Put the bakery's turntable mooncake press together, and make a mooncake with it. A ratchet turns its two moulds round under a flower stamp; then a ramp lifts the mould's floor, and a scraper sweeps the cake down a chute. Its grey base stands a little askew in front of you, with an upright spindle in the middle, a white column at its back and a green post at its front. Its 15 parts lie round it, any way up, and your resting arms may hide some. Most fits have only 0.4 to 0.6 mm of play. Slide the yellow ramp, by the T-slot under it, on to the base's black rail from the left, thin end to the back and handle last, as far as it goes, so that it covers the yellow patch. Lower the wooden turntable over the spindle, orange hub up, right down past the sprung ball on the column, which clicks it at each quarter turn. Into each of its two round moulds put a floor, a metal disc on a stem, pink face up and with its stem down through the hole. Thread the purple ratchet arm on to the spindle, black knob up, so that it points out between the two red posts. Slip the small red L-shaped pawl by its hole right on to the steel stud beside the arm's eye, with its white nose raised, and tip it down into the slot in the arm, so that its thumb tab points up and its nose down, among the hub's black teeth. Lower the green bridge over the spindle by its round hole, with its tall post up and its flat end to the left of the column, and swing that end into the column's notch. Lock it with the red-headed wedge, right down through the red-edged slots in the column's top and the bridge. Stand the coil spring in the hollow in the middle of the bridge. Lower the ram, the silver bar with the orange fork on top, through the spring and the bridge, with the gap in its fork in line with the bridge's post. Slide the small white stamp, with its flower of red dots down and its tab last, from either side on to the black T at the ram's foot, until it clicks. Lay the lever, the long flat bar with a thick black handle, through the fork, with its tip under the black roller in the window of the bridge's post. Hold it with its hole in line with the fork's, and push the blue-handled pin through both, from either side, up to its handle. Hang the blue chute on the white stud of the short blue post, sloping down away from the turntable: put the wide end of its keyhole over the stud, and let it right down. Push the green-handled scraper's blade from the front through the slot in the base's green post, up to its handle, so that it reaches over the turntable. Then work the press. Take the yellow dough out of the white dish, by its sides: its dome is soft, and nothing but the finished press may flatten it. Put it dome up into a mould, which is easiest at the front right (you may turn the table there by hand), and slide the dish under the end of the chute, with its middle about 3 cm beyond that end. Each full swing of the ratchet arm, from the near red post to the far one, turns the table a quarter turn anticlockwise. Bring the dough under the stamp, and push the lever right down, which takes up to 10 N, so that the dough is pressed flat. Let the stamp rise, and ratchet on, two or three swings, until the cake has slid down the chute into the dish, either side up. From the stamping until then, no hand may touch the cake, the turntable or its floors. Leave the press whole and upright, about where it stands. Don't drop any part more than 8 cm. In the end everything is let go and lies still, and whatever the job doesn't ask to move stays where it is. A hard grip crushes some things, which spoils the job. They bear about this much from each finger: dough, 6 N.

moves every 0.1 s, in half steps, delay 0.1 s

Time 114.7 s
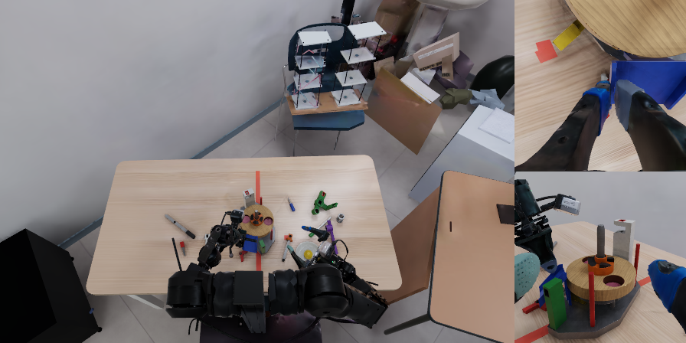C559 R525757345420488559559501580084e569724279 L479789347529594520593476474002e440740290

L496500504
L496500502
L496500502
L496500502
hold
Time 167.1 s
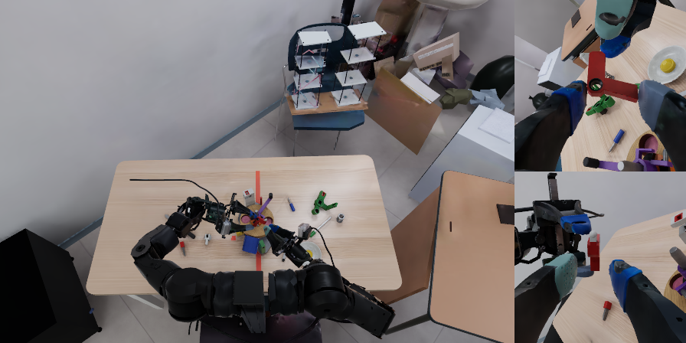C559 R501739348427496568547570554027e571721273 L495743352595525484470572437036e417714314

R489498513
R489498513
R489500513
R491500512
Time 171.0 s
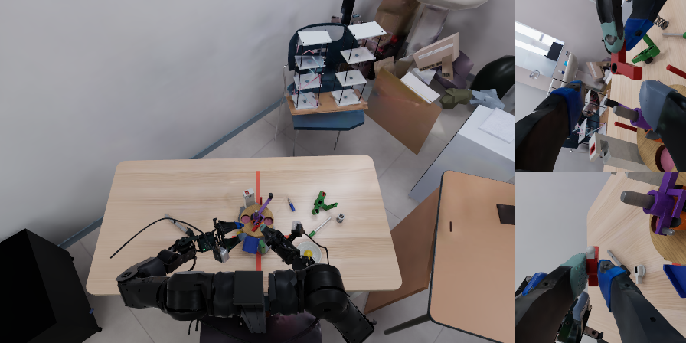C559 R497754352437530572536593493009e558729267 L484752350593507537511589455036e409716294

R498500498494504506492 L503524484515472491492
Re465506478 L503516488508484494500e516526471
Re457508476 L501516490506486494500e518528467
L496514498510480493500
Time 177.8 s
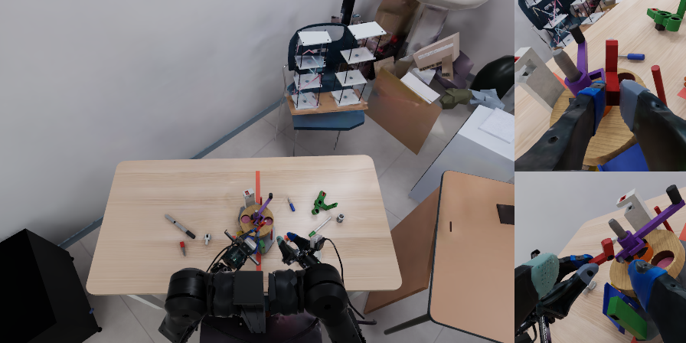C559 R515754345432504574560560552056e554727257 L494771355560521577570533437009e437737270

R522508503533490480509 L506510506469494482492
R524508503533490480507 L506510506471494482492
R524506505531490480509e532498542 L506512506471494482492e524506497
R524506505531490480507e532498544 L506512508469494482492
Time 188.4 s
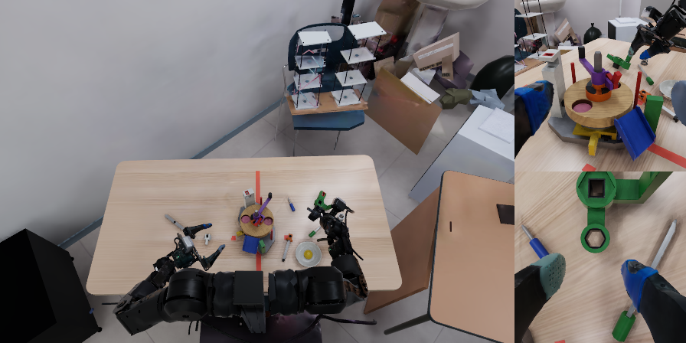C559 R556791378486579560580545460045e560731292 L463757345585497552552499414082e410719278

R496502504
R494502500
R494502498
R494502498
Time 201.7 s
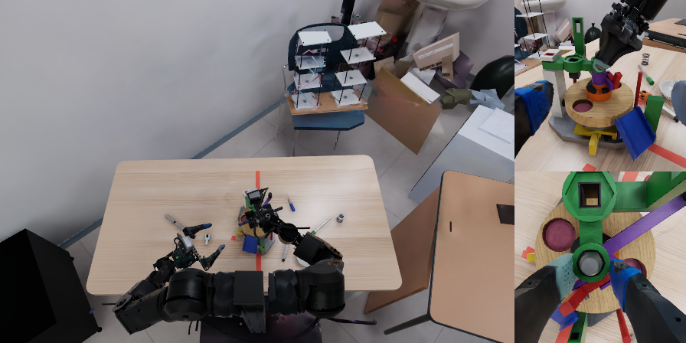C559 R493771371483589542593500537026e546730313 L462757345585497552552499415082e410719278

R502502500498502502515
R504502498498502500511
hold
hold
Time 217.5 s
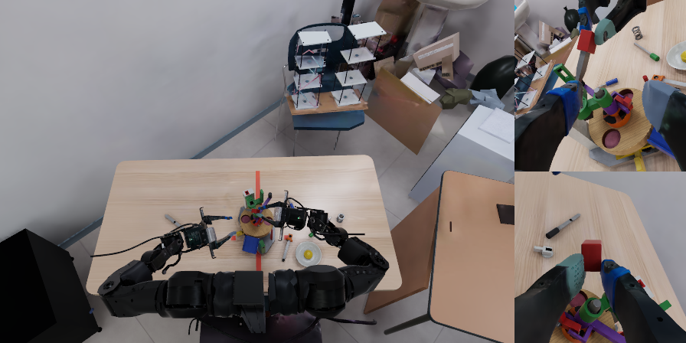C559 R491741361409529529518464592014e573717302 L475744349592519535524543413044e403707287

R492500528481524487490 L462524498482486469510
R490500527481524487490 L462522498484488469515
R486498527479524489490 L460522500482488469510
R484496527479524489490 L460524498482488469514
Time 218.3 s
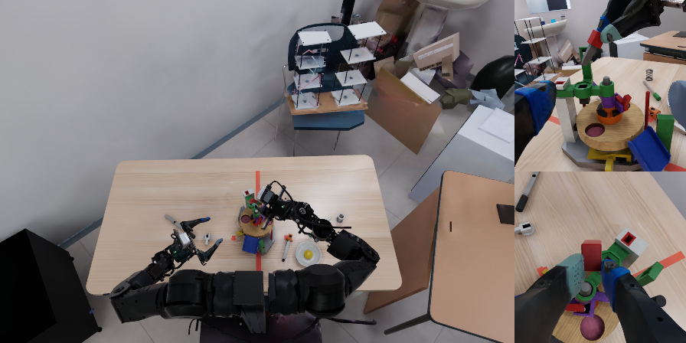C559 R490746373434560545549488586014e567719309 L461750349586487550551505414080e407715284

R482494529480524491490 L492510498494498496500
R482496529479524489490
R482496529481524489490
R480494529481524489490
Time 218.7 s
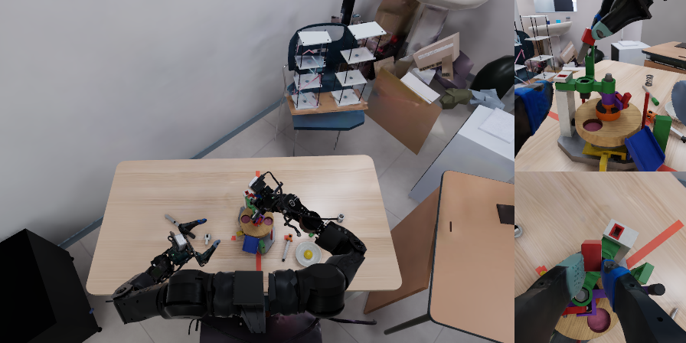C559 R488747378449572546564496577014e559720317 L459751348584485552553499415083e408716284

R482496529479524489490
R480496531479524489490
R482496531481524489490 Le495494510
R480496529481522487490 Le495494510
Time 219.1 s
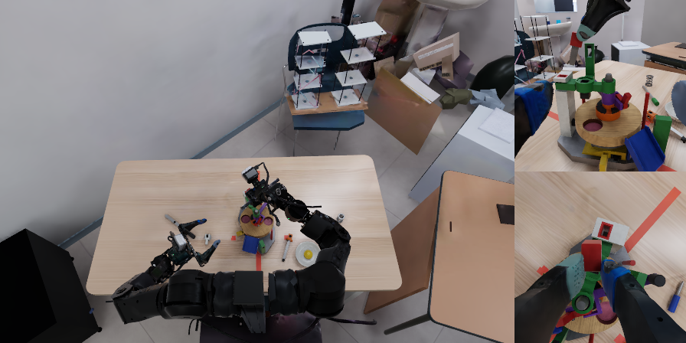C559 R487749383464584541578502563014e549718325 L459751348584484552553498415083e408716284

R482496529479524487490
R484494531481524487490 L498496504
R484494527485520489490 L498498502
R489494521488514491490
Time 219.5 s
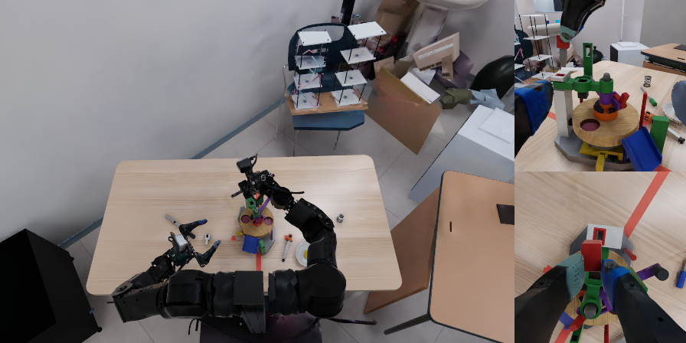C559 R485751388478592532588504548014e538713331 L459752348584484552553498415083e408716285

R493500514494508494490
R496506508e495480510
R500512504500502498490e502484508
R508512508500502496490
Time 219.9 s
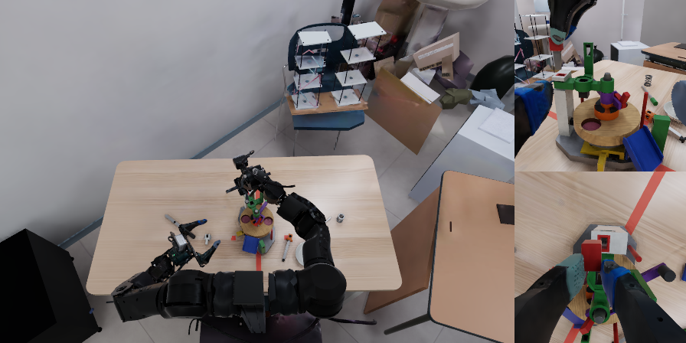C559 R483752389483594528590504544014e532709334 L459752348584485552553498415083e408716285

R509512511500506496490
R504508504
hold
hold
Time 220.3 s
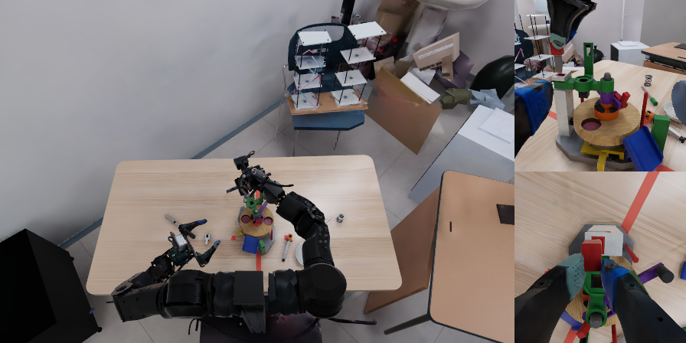C559 R484754390485595528591503542014e532708334 L459752348584485552553498415083e408716285

R502500504
hold
hold
hold
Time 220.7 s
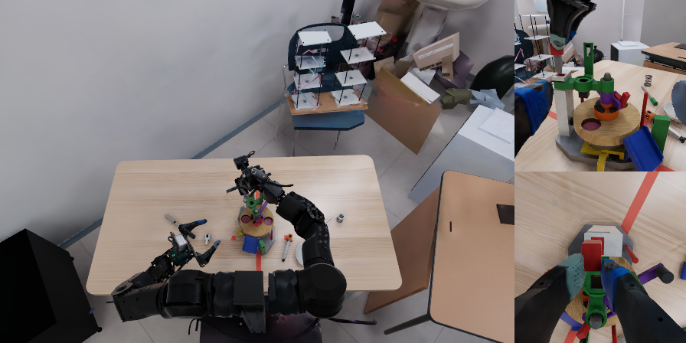C559 R484754391485595528591502541014e532708334 L459752348584485552553498415083e408716285

hold
R502504498
R506510496
R508514496502502500490
R508520496
R504522494
R504518496
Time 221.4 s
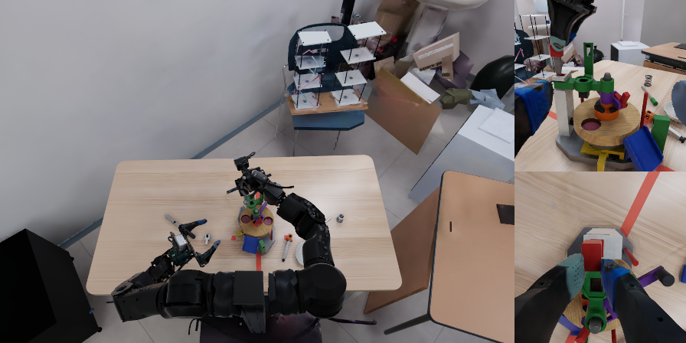C559 R484755391484594530591502541014e532709334 L459752348584485552553498415083e408716285

R504522494
R506526494e504500500
R507528490e504500500
R511532487492500496490
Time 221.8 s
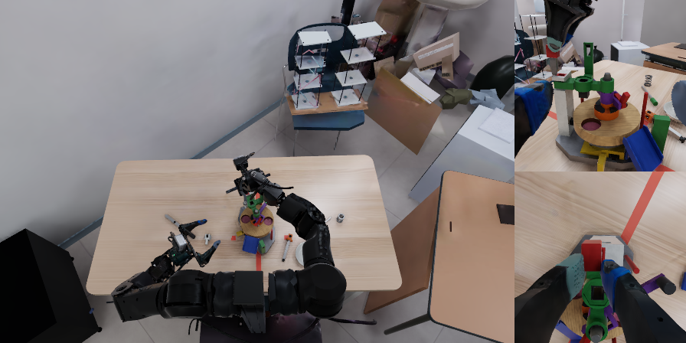C559 R483755392483593533591502542014e532709334 L459752348584485552553498415083e408716285

R513538485490500495490
R500500500500500500490
R500500500
R502504498
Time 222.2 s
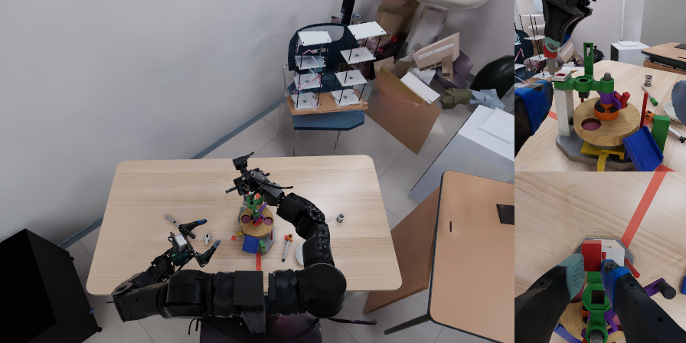C559 R482755393483592534591501542014e532708334 L459752348584485552553498415083e408716285

R502506496
R504506496
R504506496
R508504492496500498490
R511500489494502498490
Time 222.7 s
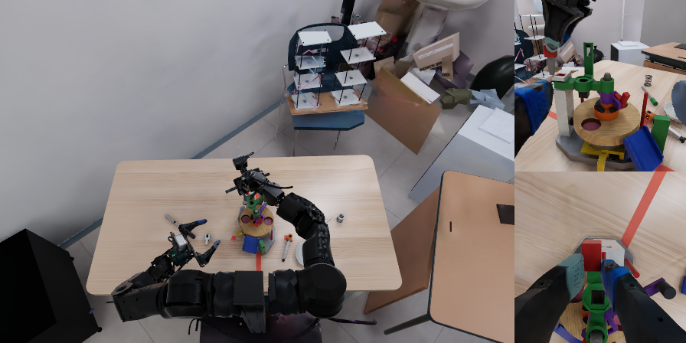C559 R482755393483592534591501542014e532708334 L459752348584485552553498415083e408716285

R513500489492502498490
R513500489492502498490
R515498489492502498490
R513498491494502498490
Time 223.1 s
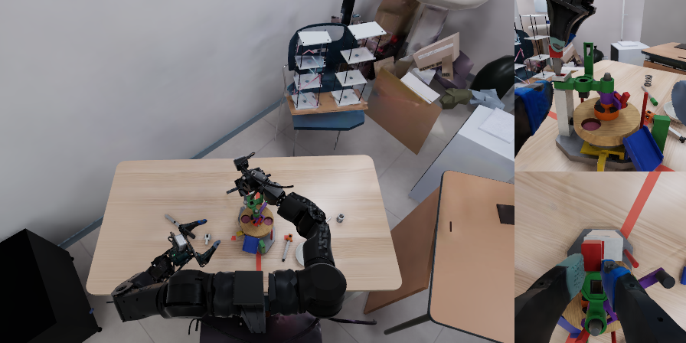C559 R484755391485594530591502541014e533708334 L459752348584485552553498415083e408716285

R508498498
R504498498
R504498500
hold
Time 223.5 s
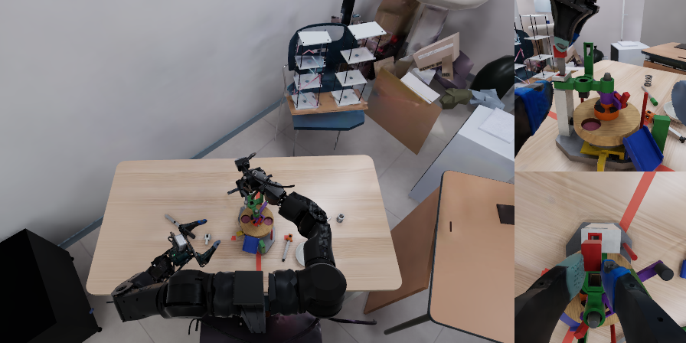C559 R485755390486595528591502541014e534708334 L459752348584485552553498415083e408716285

hold
hold
hold
hold
hold
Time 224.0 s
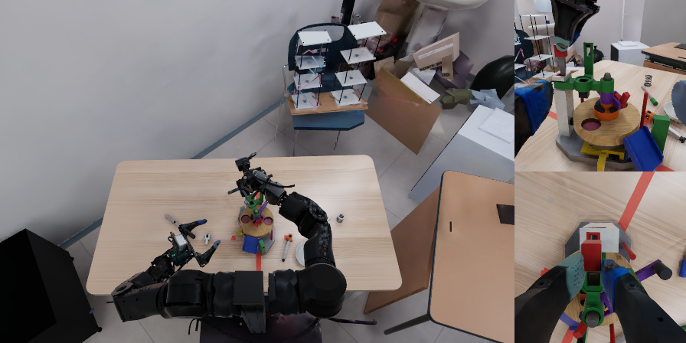C559 R486755390486595528591502541014e534708334 L459752348584485552553498415083e408716285

hold
R498506500
R498512500
R496516498
R496518498500498502490
R496522496
R498522496
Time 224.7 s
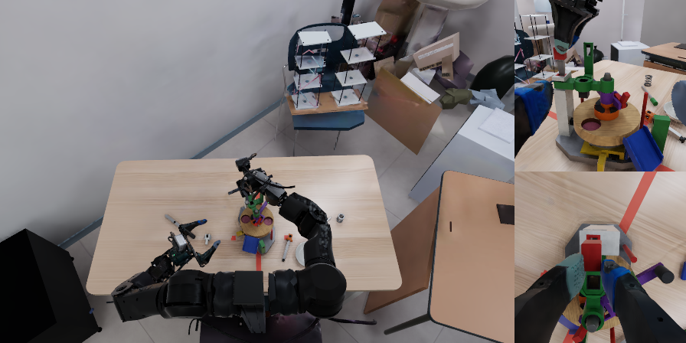C559 R485756390485595529591502541014e534709334 L459752348584485552553498415083e408716285

R498520496
R498520496
R498522496
R498520496
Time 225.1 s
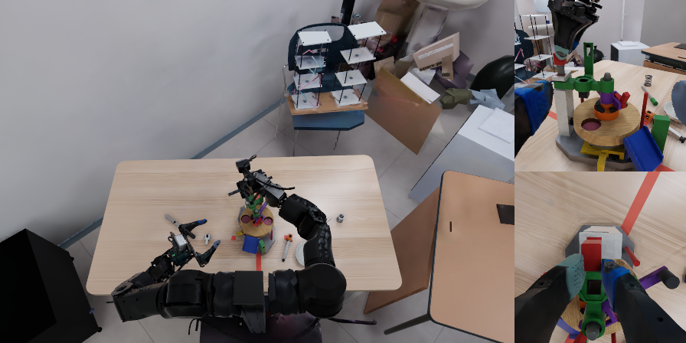C559 R485759390484594529591503541014e534710334 L459752348584485552553498415083e408716285

R498514496
R498508496
R500508496
R500508496
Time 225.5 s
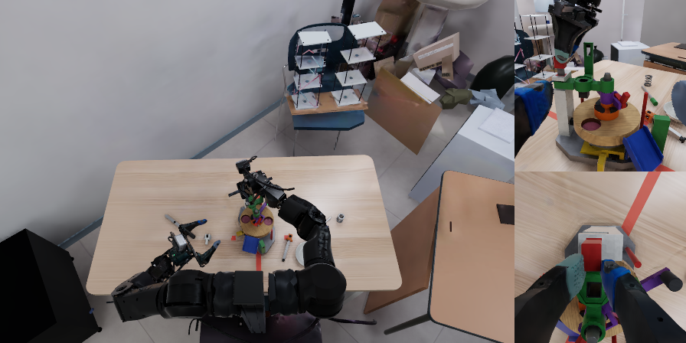C559 R485760390484594529591503541014e533710333 L459752348584485552553498415083e408716285

R500506496
R500504496
R500504498
R500504498
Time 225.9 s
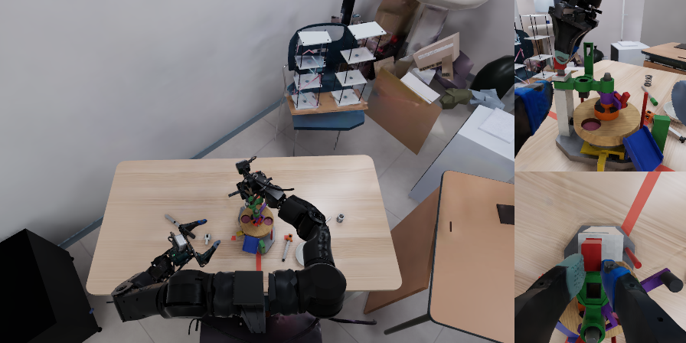C559 R485761390484594529591503541014e533710333 L459752348584485552553498415083e408716285

hold
hold
hold
R500500498500500500515
R500500498500500500515
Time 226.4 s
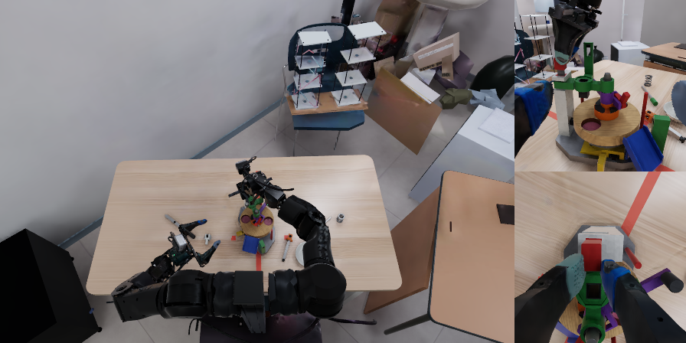C559 R485761390484595529591503541015e533710333 L459752348584485552553498415083e408716285

R498500500500500500511
R498494506
R498492506
R498494506
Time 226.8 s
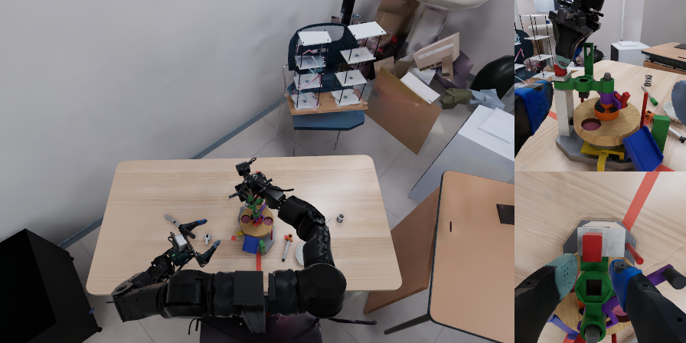C559 R485762389485595527591503541027e533711333 L459752348584485552553498415083e408716285

R500496504
R498496504
R500496502
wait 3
R502476496502500500500
R505452490
R531428484504506506500
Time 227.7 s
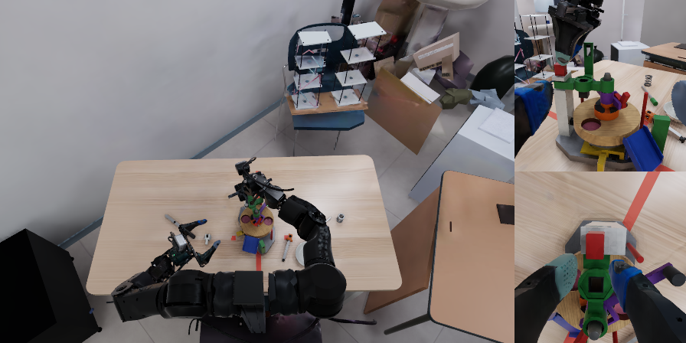C559 R485759388485595528591503541027e535710333 L459752348584485552553498415083e408716285

R559416481503514510500
R589424483501520514506
R603434486501524516506
R601456488501524512507
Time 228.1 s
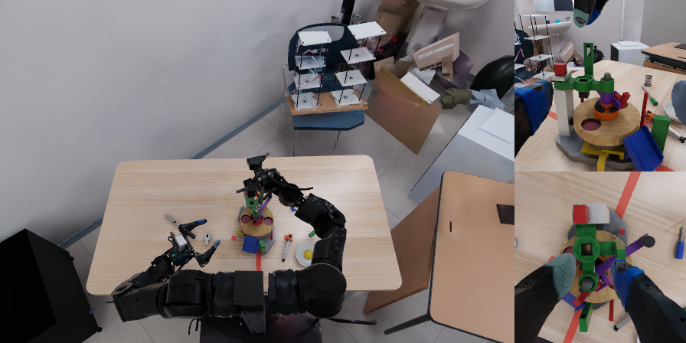C559 R495743384479593531594510533030e548707332 L459752348584485552553498415083e408716285

R591474487501522510500
R581486483500522508500
R555494487500514504500
R555504487500514502510e544492468
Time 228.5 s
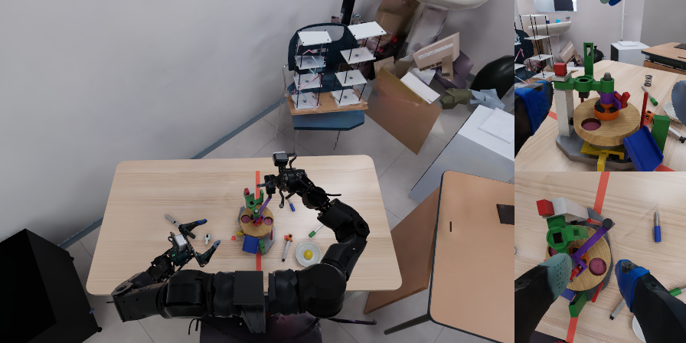C559 R511736383477590536597516520035e561706325 L459752348584485552553498415083e408716285

R565508482502518504510e551496457
R585510483504524502505
R559512485500516502500
R555522485500514500500
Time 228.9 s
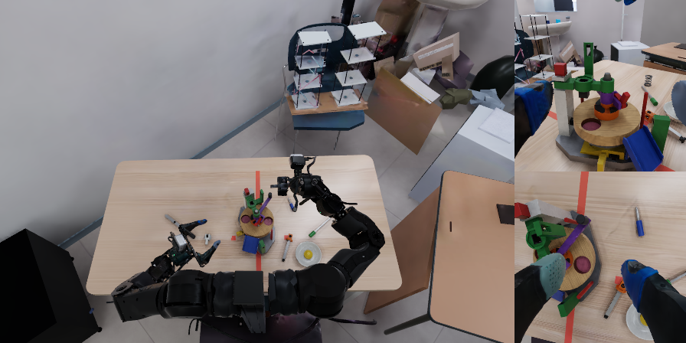C559 R523736381479589541598519509045e570706318 L459752348584485552553498415083e408716285

R561528483504516500500
R577536478502520498500
R553530481498514498500
R547536483500512496500e510520461
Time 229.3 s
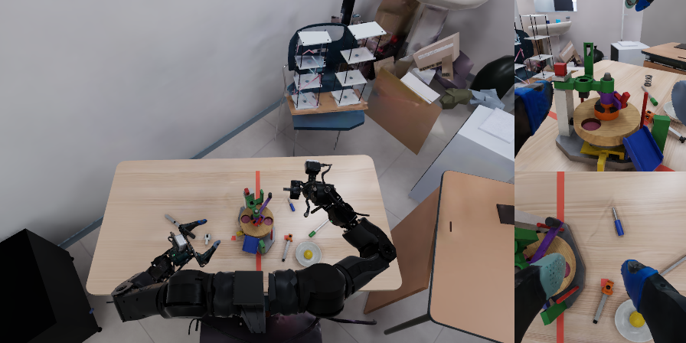C559 R534740379483587546598520500045e575707309 L459752348584485552553498415083e408716285

R551544483504514494500e509526454
R561560477500516494500
R541550476496510496500
R541546480498510496500
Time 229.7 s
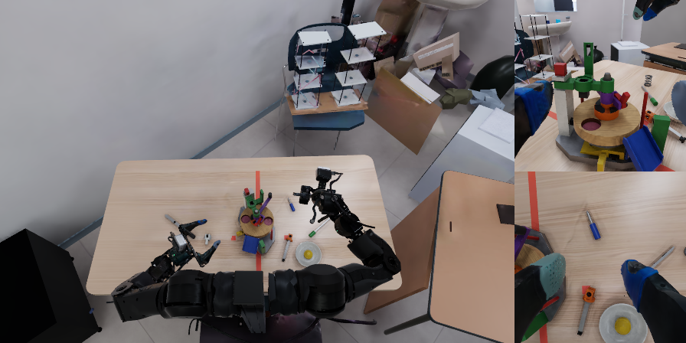C559 R544746377490585552598517491045e577710302 L459752348584485552553498415083e408716285

R549552483502512494500
R557562477502514492500e499522454
R539550478498508494500e494524466
R531556478496508496500
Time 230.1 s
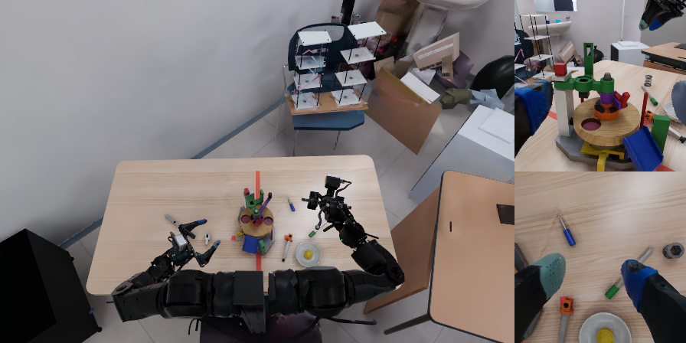C559 R553753376497583556598514484045e578712295 L459752348584485552553498415083e408716285

R535562482500508494500
R547568481502510492500
R529552480498506496500
R527554480498504496500
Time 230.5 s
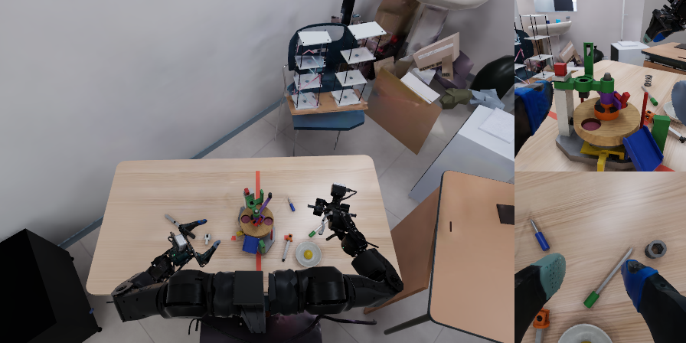C559 R561763374504581558597511479045e577715290 L459752348584485552553498415083e408716285

R535558488504506492500e481530477
R543574482501508490500e475536477
R521558481498506498500
R521554481500506498500
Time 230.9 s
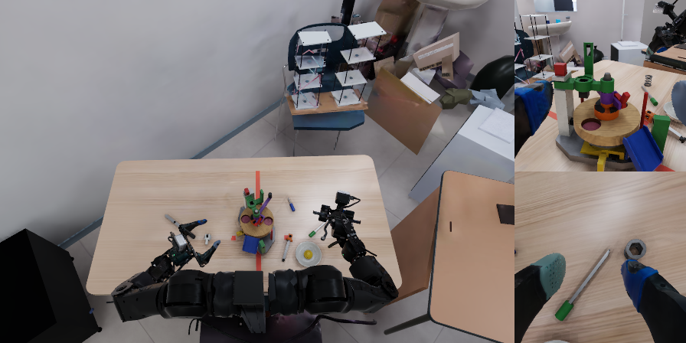C559 R568772373510579561597506476045e574719287 L459752348584485552553498415083e408716285

R531554488504506494500
R535562482500508494500
R525552485500506494500
R517544491
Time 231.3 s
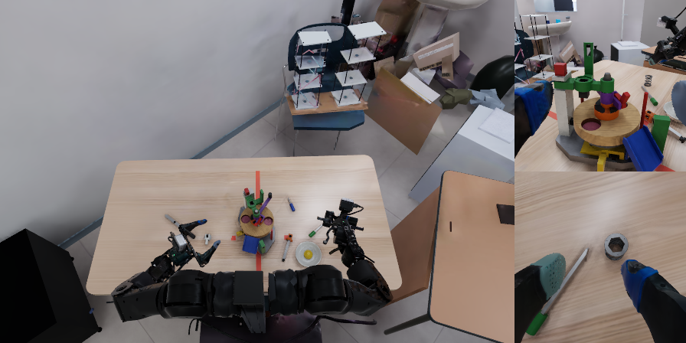C559 R574781372516576563596503472045e571723286 L459752348584485552553498415083e408716285

R510536497498502498500
R510526503
R506518506502500498500
R506516504
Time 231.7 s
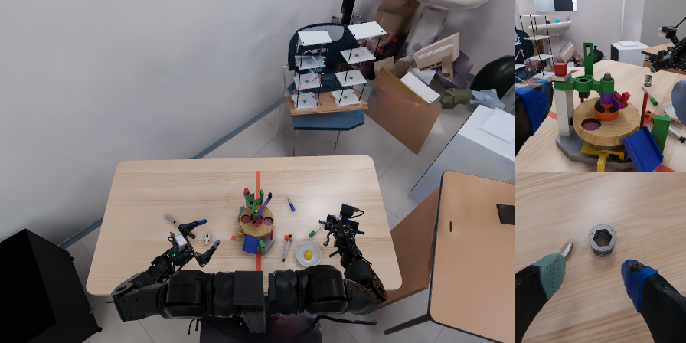C559 R577787371519576563595501470045e569725286 L459752348584485552553498415083e408716285

R504516502
R504514504502500500500
R506514504
R504514502500502498500
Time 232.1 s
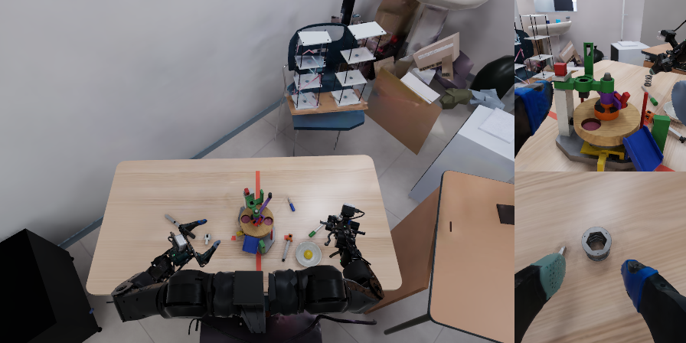C559 R579790372519575564595501470045e568726288 L459752348584485552553498415083e408716285

R500508500
R496504502
hold
hold
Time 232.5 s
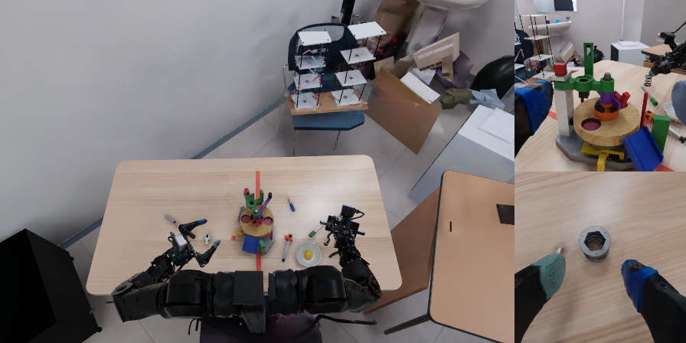C559 R579791372520575563595501469045e567727289 L459752348584485552553498415083e408716285

hold
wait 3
R503510510
R507518518
R505514518
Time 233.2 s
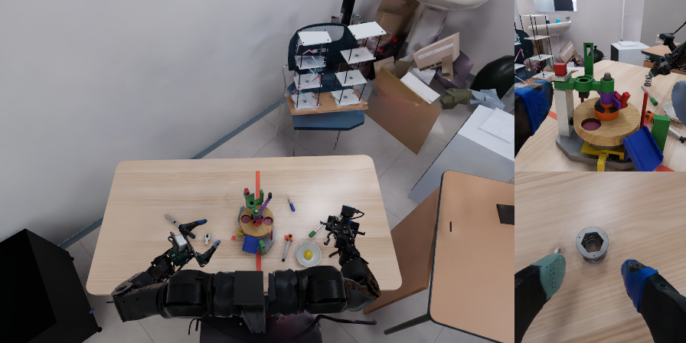C559 R580793373520575563595500469045e566727290 L459752348584485552553498415083e408716285

R503508518
R503510516
R501510514
R499508512
